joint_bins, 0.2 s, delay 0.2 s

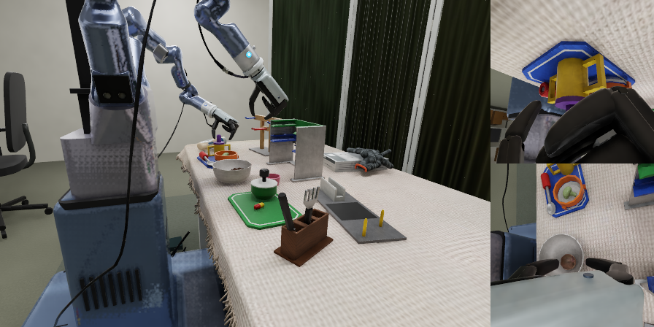R joints 90 -67 37 -113 55 70 -50, 369 -22 204, -26 49 -83, 95 -3 -32, 33, tips -11 70 132, -10 125 138, -16 85 83, -34 84 78, -53 89 76. L joints -33 -80 15 -39 117 79 -58, 319 319 79, -41 -59 -70, 82 -57 0, 64, tips 21 54 129, 23 136 137, 23 85 77, 39 86 69, 57 92 62. Camera 102 -782 286, 27 92 -28, 96 -28 0

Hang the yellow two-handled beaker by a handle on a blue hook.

130 126 128 130 129 129 129 96 128 128 128 128 128 128 128 128 128 128 128 128 128 128 128 128 128 128 128 128 128 128 150 128 128 128 128 128 128 128 128 128 128 128 128 128 128 128
